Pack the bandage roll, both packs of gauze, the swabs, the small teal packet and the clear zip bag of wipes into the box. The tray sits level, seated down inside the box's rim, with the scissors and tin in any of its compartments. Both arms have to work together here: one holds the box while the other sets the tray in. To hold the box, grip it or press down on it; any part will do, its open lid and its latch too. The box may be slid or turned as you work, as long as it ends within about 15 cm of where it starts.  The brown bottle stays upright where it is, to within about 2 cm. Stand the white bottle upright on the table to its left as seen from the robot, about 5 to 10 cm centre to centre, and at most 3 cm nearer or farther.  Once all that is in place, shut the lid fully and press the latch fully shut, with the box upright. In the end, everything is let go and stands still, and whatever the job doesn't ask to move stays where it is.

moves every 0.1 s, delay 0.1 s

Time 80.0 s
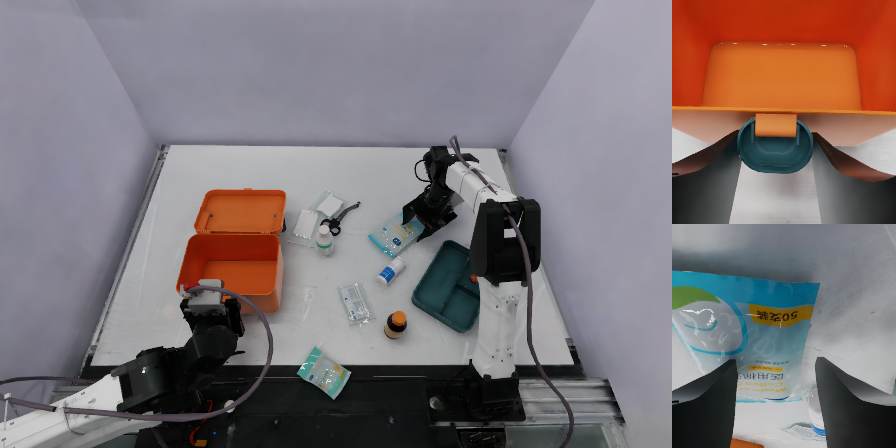C556 R561701385494599513561514422052 L447685318495534594600505503049

R496476511510499504500 L501502499
R496491510506499504500 L501502499
R496500509503499503500 L500502499
R497500509503499503500 L500502499
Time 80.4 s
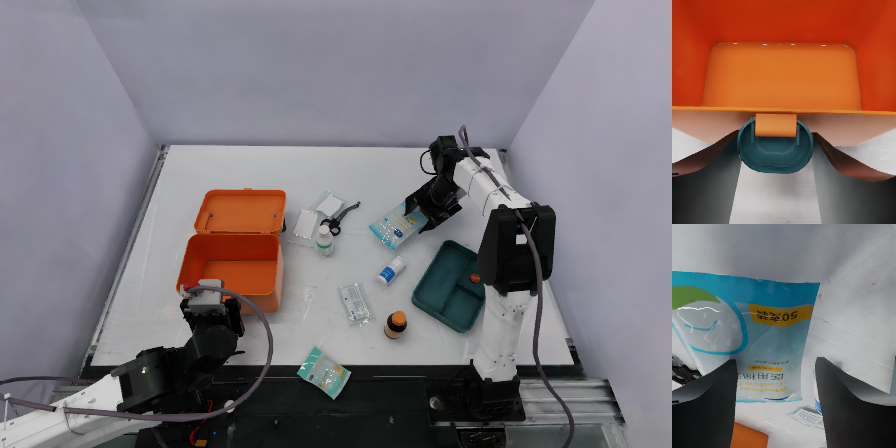C556 R561692386492598521561521424052 L447685318495534594600505503049

R497499510503499503500 L500503499
R497499509503499503500 L501502499
R498499508503499502500 L501502499
R499500507 L501502499
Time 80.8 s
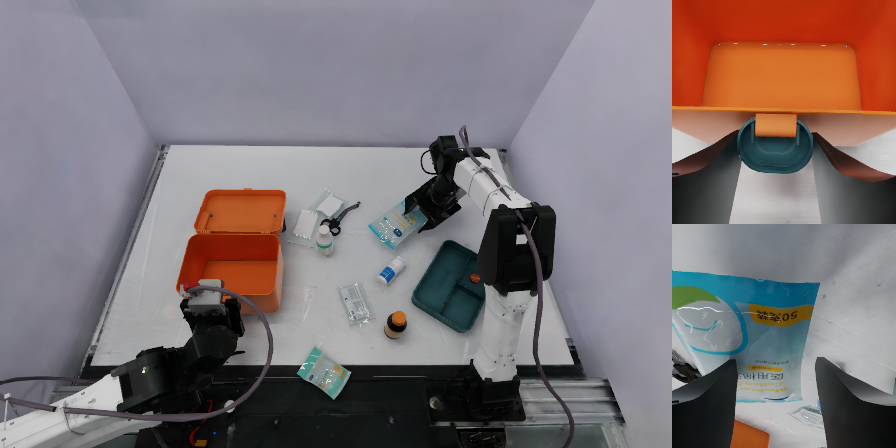C556 R561692387491597522561523424052 L447685318495534594600505503049

R499500505 L500502499
R500501503 L500502499
R500501502 L501502499
L500503499499502502490
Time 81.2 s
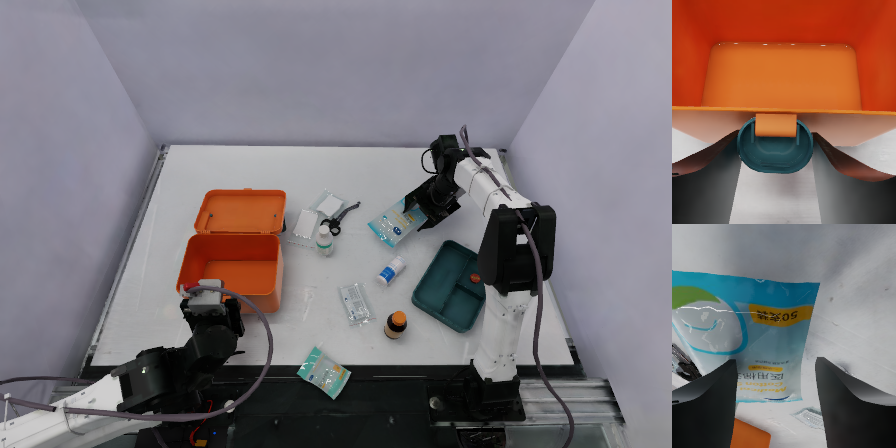C556 R560692388490597523561525425052 L447685318495534594600505503049

L500502499
L501502499
L501502499499502502490
L500503499499502502490
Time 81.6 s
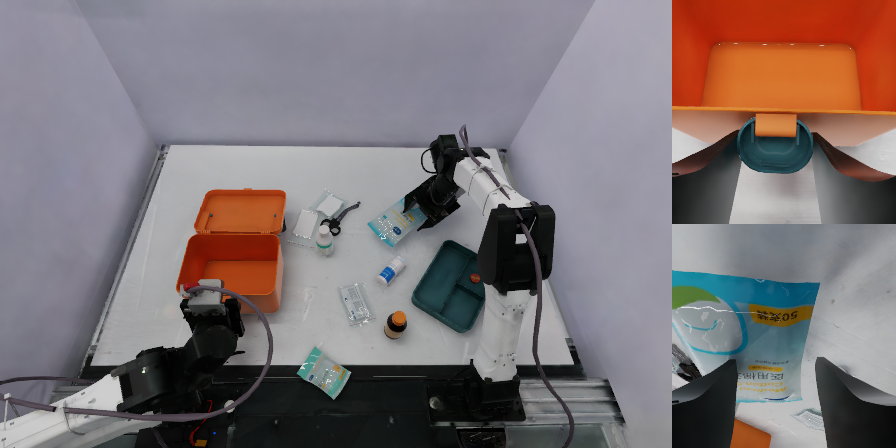C556 R560692388490597523561525425052 L447685318495534594600505503049

R501499504502494497500 L500503499
R502498509505488494500 L500502499499502502490
R502497514508482491500 L500503499499502502490
R503498516510478488500 L501502499499502502490
R503498518511476486500 L501503499499502502490
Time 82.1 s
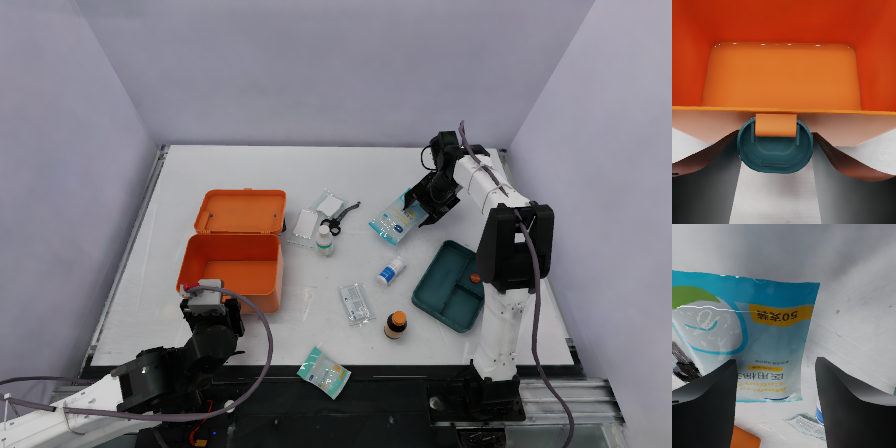C556 R561691391490596527569526432052 L447685318495534594600505503049

R502498519511474485500 L500502499499502502490
R500498520512473485500 L500502499499502502490
R500498520512473485500 L500502499499502502490
R501498521513473486500 L501502499499502502490
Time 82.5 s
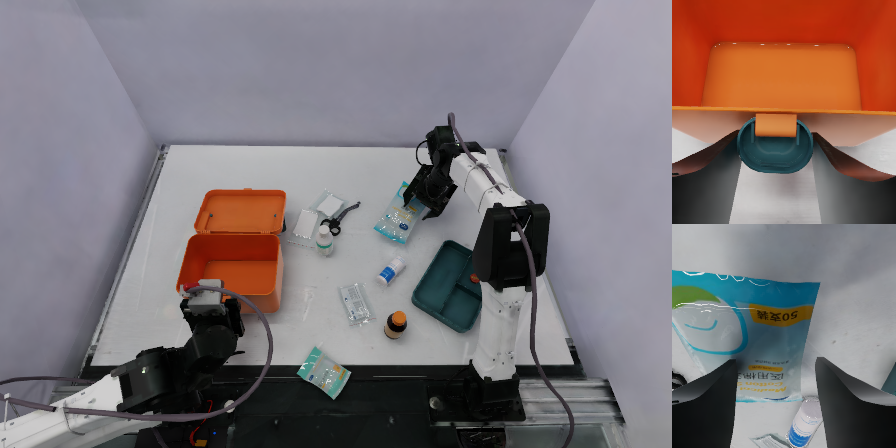C556 R561690396493593535585524453052 L447685318495533594600505503049

R500498522514473487500 L501502499499502502490
R499500523514472489500 L500502499499502502490
R497502523514472491500 L500502499499502502490
R495505521513471493500 L500502499499502502490
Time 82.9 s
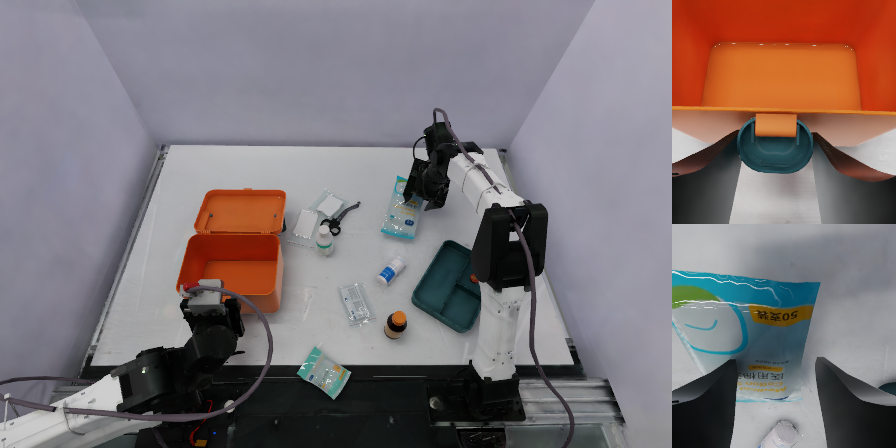C556 R560688402492589545595519478052 L447685318495533594600505503049

R492508519512470496500 L501502499499502502490
R491510518511469498500 L500503499499502502490
R489511518511469499500 L500502499499502502490
R491512518511469499500 L500502499499502502490
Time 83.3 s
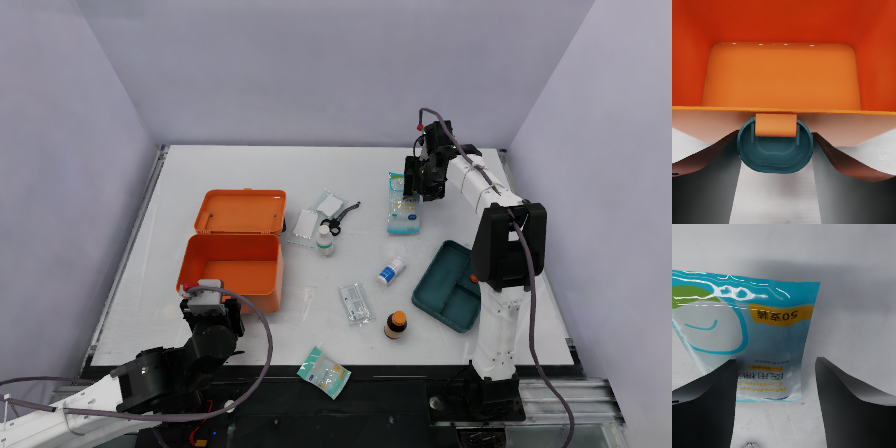C556 R557688408483584552598516506052 L447685318495533594600505503049

R494512518511470500500 L501502499499502502490
R494511518512470500500 L500502499499502502490
R493510518512470501500 L500502499499502502490
R491509518513470502500 L501502499499502502490
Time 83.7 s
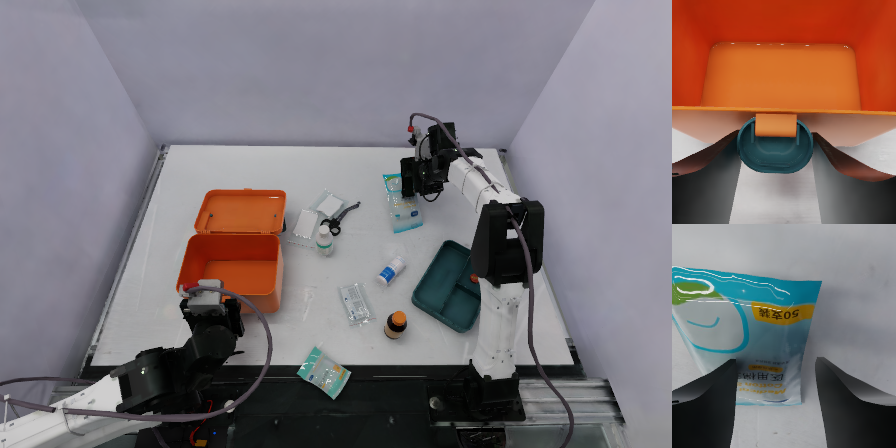C556 R556690412469579553593514534052 L447685318496533594600505503049

R490508517514470503500 L501502499499501503490
R489507516516471507500 L500502499499501503490
R489505515518472510500 L500502499499501503490
R488506512519474513500 L499502499499501503490
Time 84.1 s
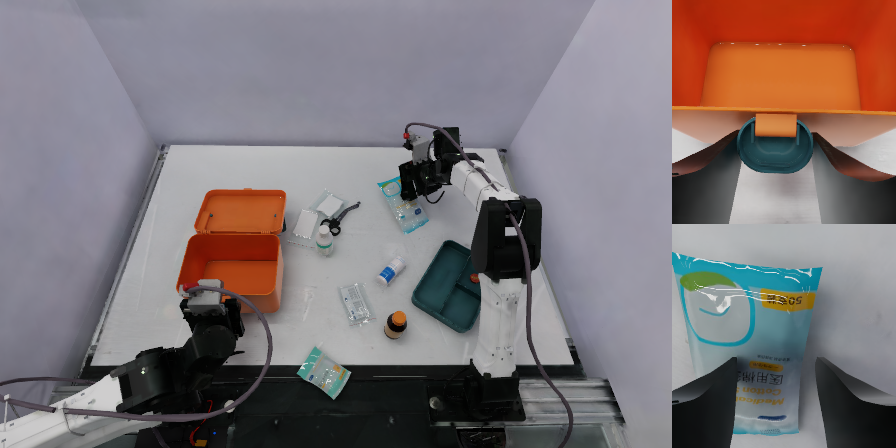C556 R555694415454573551581512557052 L447685318495533594600505503049

R488512507519475515500 L500502499498501503490
R486517503518475517500 L500502499499501503490
R485517503518475518500 L500502499499502503490
R486514501519479521500 L500502498499502503490
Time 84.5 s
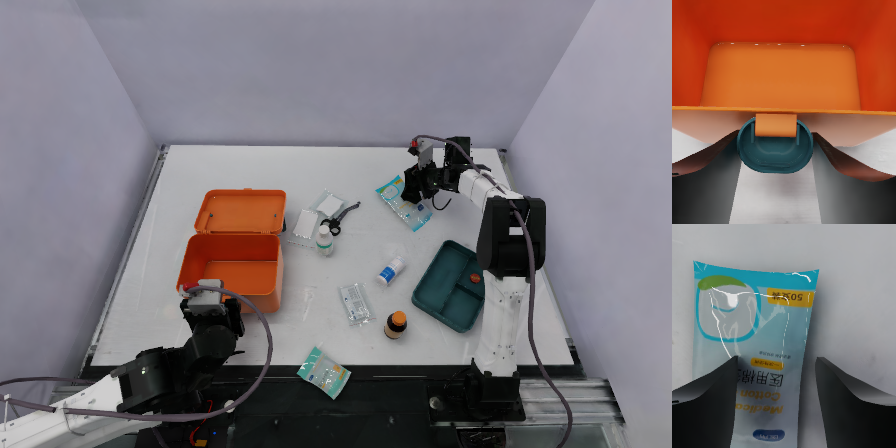C556 R555697417436558550567511574052 L447685318495533594600505503049

R487512498520484523500 L500502499498501503490
R489507495515489518500 L500502498498502503490
R491511494512493517500 L500502499499501503490
R492516492508495516500 L500502498498502503490
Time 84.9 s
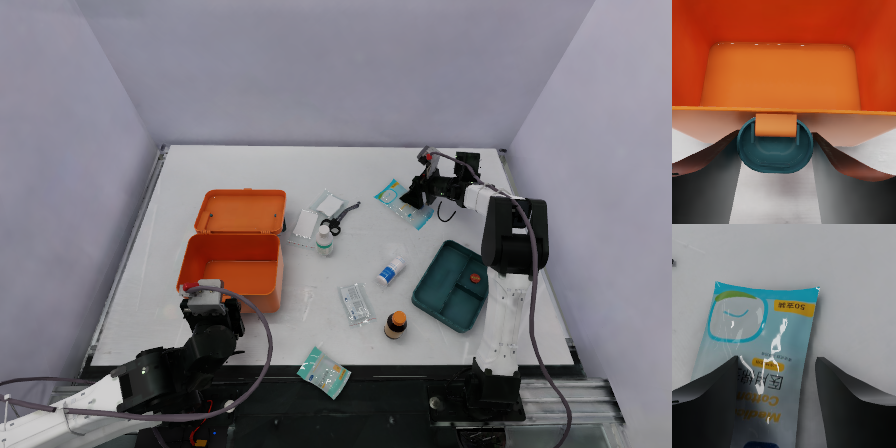C556 R555698417420536548554507584052 L447685318495533594600505503049

R493520489506496517500 L500502498498502503490
R494521488502497514500 L500502499499501503490
R495524488501498512500 L500502498499502503490
R495527487499499512500 L500502498498502503490
